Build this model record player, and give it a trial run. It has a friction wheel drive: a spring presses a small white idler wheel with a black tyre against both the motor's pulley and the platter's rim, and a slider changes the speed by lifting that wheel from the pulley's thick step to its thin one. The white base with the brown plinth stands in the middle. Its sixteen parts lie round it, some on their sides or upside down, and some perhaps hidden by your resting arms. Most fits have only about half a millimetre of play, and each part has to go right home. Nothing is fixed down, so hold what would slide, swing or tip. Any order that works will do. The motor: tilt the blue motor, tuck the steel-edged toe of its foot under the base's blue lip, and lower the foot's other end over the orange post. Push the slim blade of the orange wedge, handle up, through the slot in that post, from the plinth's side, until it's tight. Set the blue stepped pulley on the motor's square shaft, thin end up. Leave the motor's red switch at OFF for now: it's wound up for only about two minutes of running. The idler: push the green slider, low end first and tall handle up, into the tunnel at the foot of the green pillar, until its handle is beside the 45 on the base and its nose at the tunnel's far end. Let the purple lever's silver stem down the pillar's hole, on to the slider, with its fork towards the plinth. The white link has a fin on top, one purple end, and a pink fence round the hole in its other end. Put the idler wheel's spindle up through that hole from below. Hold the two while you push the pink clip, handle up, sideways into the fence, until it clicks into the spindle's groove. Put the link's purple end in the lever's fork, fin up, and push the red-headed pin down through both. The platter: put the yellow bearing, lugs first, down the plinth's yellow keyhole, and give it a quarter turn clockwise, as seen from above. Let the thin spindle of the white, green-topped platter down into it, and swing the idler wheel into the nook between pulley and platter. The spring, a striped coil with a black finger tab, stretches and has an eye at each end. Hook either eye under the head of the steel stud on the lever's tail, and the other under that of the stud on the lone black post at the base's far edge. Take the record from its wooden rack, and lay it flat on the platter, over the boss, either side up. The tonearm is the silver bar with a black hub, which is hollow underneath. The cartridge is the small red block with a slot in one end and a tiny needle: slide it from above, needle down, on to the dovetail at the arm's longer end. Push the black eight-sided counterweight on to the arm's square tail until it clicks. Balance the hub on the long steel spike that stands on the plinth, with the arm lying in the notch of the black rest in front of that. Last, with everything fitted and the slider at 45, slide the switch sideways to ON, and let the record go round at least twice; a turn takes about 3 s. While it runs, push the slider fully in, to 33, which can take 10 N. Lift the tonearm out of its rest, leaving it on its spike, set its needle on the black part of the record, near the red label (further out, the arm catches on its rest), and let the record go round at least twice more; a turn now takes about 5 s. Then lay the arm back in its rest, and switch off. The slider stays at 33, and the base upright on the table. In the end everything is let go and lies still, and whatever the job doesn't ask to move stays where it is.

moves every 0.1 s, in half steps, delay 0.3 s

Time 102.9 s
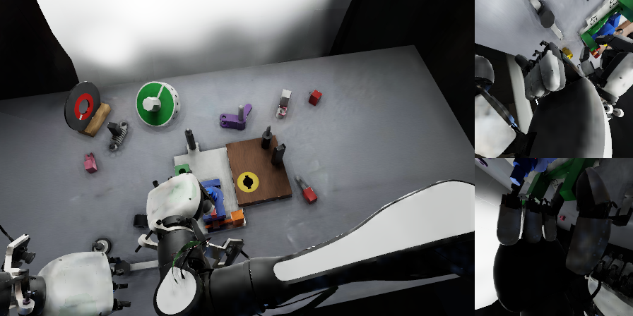C565 R479645283464593493521501402018 L440638244502572431586534538034

R503504496
R505506495498500498490
R503506494
R500504498
R500502498
hold
R500502500
R501504504
R499502506
R497500508
R495498507
R497500510
R500500500
R500500500
hold
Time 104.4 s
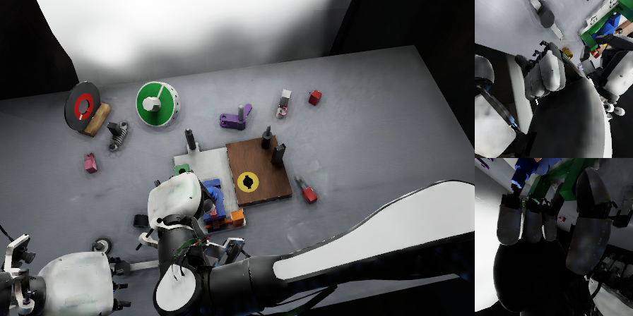C565 R479645284465594493521500402018 L440638244502572431586534538034

hold
R500498500
R503498496499496504490
R502498498
R504500499
hold
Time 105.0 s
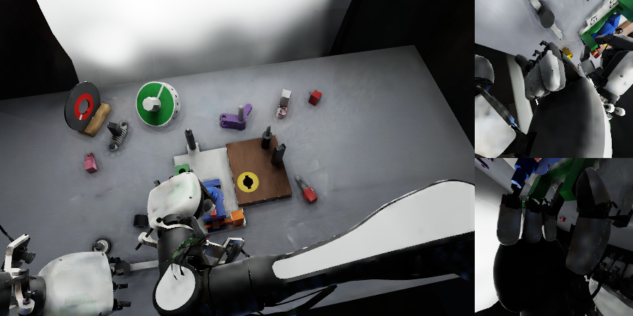C565 R479645284465593492521500402018 L440638244502572431586534538034

hold
hold
hold
R498500500
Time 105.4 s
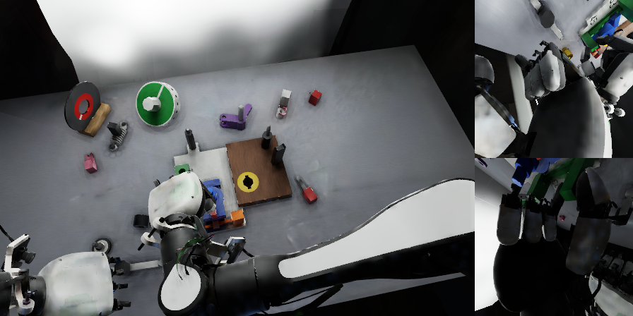C565 R479645284463593492523500403018 L440638244502572431586534538034

R496502497
R496502497
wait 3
R498502500
R496502501
R495500503
R495496507
R495498507
R497500506
R499500508
R500500512
